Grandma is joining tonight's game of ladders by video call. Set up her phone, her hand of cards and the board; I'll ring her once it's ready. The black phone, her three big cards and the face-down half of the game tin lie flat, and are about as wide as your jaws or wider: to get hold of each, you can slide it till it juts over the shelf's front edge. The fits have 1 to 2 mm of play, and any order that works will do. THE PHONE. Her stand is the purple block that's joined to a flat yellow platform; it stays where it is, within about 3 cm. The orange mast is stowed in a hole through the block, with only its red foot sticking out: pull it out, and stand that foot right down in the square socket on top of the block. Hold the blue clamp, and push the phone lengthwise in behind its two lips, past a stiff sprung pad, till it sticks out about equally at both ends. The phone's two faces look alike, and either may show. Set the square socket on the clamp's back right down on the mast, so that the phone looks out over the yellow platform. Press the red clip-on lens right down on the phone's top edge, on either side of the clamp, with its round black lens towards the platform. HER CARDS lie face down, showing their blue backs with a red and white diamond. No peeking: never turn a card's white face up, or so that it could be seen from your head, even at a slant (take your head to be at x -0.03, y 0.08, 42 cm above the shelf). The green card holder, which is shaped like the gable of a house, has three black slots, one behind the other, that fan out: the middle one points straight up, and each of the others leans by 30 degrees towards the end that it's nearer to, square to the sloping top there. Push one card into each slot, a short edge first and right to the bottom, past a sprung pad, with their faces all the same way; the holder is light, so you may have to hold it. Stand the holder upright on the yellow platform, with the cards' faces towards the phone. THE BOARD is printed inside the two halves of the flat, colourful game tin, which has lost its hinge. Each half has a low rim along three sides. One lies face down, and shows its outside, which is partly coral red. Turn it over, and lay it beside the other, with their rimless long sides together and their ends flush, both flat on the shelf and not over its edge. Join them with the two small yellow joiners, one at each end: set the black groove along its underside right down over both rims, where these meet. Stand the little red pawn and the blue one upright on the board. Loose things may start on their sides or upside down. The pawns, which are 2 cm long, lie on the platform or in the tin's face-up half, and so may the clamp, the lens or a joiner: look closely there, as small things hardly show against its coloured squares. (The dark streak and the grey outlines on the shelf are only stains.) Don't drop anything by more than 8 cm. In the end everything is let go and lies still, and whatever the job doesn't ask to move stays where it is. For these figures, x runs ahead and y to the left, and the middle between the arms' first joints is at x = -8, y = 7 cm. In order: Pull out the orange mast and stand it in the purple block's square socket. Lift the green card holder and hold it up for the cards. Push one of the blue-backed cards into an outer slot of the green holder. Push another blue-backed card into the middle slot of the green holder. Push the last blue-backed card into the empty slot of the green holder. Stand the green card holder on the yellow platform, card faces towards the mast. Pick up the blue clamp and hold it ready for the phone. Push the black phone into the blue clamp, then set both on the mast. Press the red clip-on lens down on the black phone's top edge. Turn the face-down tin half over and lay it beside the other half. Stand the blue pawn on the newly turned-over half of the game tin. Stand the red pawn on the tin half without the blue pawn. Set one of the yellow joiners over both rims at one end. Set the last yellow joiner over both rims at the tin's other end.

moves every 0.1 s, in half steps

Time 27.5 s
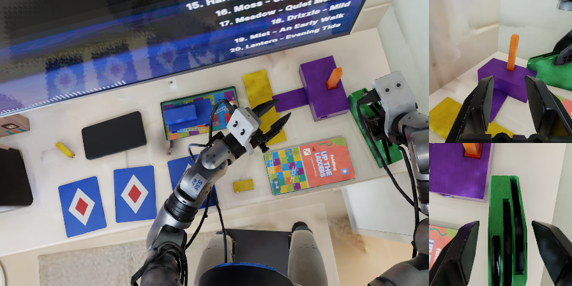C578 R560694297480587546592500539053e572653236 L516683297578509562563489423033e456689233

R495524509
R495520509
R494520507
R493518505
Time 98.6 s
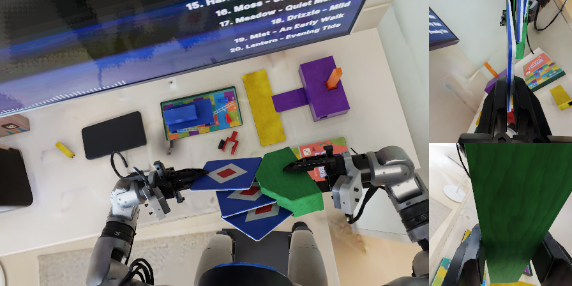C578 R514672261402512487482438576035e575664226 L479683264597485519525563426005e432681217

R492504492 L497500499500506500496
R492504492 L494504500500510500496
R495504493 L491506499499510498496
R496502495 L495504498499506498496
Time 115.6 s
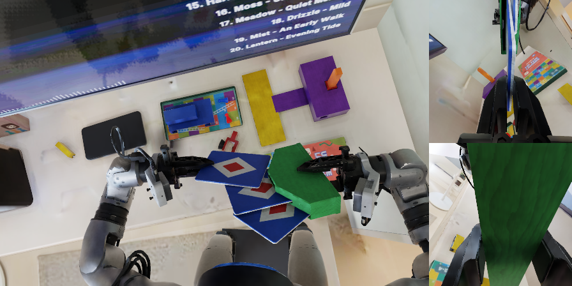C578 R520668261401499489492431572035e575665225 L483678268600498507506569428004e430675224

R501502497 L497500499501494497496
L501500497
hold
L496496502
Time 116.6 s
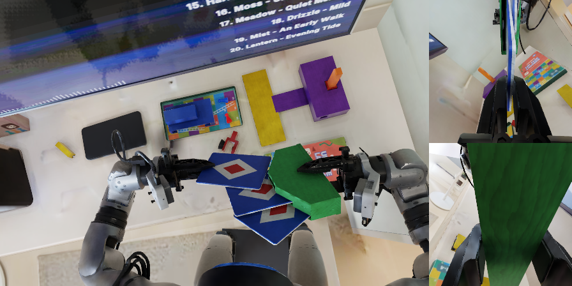C578 R520668260401500488491431572035e575665225 L483679267600497508508569428004e430675223

L497498503
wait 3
L501496502
L501494502
L503492503497498499496
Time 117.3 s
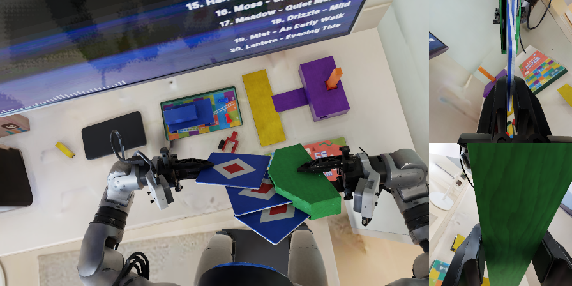C578 R520668261401499488492431572035e575665225 L483678267600497509508569428004e430675223

L503492503
L503494503
L502494504
L502494504
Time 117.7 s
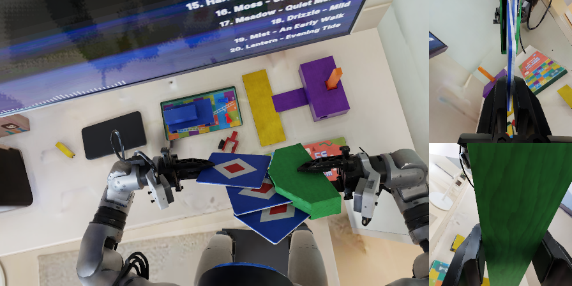C578 R520668261401499488492431572035e575665225 L483678267600498509508568427004e430675222

L502494504
L502494504
L501494502
L501496502
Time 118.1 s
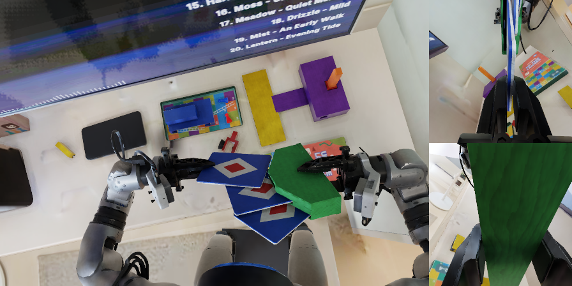C578 R520668261401499488492431572035e575665225 L483678268600497509509568427005e430675223

hold
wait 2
L499498503
L500498504
L500498504
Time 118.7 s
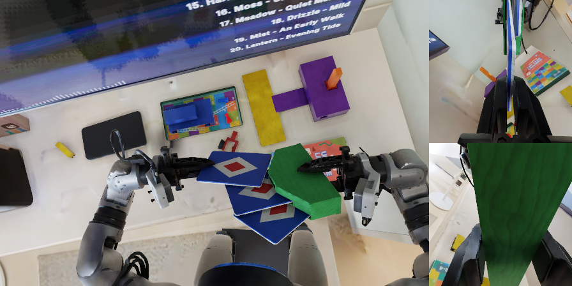C578 R520668260401499488492431572035e575665225 L483677268600497509509568428005e430675223

L500498504499498498496
hold
hold
hold
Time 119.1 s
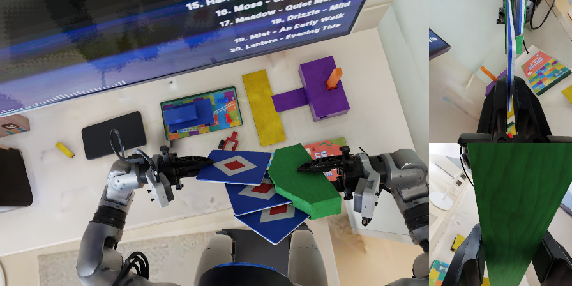C578 R520668260401499488492431572035e575665225 L483677269599497510510568428005e430675223

hold
L502500499
L502502499
L504502498
L505502496
L507500497
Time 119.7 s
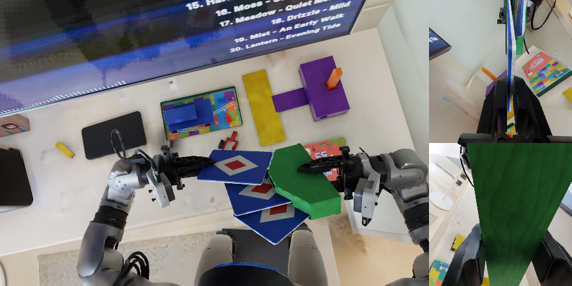C578 R520668260401499488492431572035e575665225 L483677269599496511510568428005e430675223

L509500496
L512498497
L514498498
L512498497
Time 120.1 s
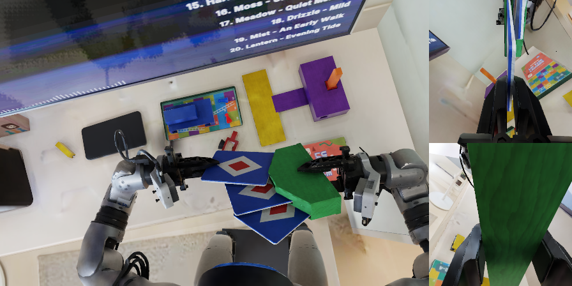C578 R520668261401499488492431572035e575665225 L485677268599496510510568427005e430675223

L513496499
L514496498
L514496498
L516496497
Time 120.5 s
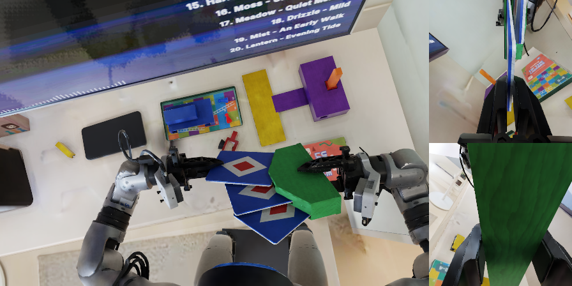C578 R520668261401499488492431572035e575665225 L488676268599496510510568427005e430675223

L516496497
L514496498
L514496498
L517494499
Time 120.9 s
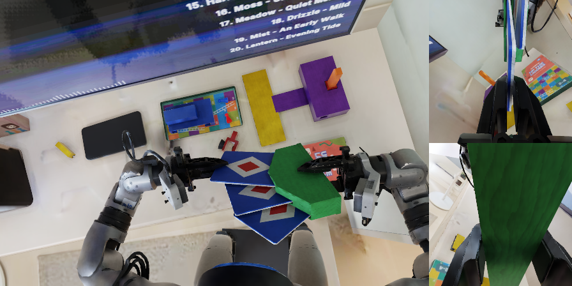C578 R520668261401499488492431572035e575665225 L490676268599497511510568427005e430675223

L517494499
L517494499
L519494499
L516494497
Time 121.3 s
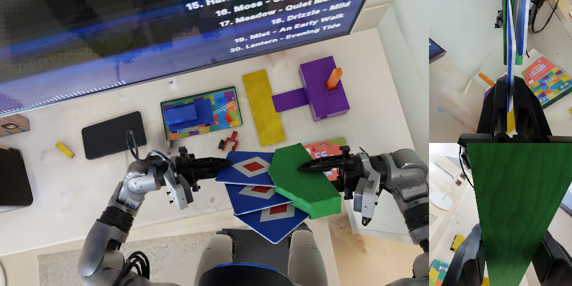C578 R520668261401499488492431572035e575665225 L492675268599497511510568427005e430675223

L518494497
L518492497
L518492497
L519492499
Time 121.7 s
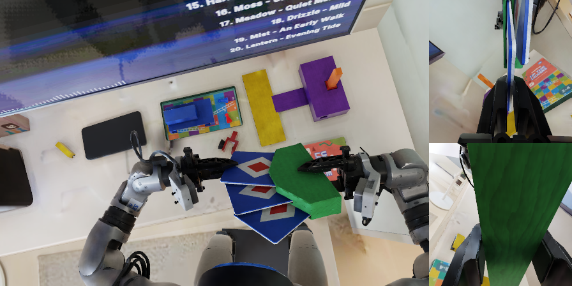C578 R520668261401499488492431572035e575665225 L494675267599497511510568427005e430675223

L519492499
L516494497
L512494497
L510496498
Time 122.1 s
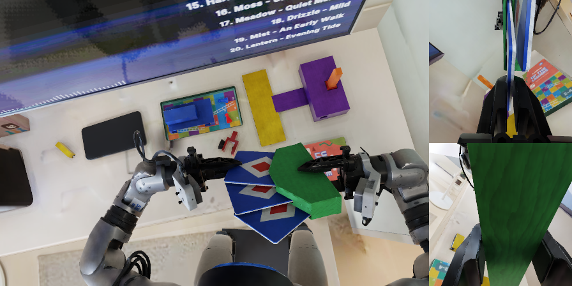C578 R520668261401499489492431572035e575665225 L496675268599497511510568427005e430675224

L507494497
L507494497
L507494497
L507494497
L507494497
L507494497
L509494496
L512496497
L516494496
L519490494
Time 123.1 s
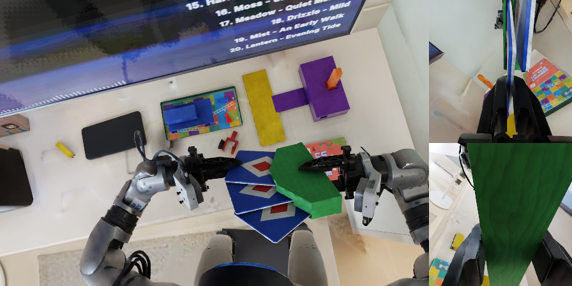C578 R520668261401500489492431572035e575664225 L496675268599498512510568427004e431676224

L519490494
R497502497 L500500500500500500496
R496502495 L500500500
R496500495
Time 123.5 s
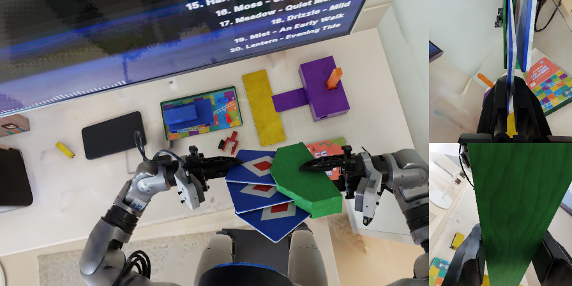C578 R521668261401500489492431572035e575664225 L497675268599499513510568427005e430675224

R496500495
R497500497 L504498498
R497500497 L499498498499500498496
R497500497 L497500499
R497500497 L497500499497500499521
